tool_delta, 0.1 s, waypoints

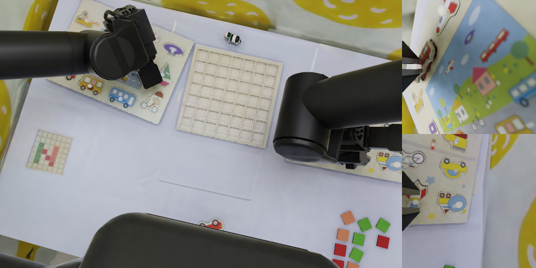R 350 742 77, 62 78 -9, -13 0 -99, 16. L -205 783 399, -41 75 53, -87 -13 -48, 7. Camera 821, 0 99 16, 100 0 0

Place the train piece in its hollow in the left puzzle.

R500500500500500500501 L503496503504501497493
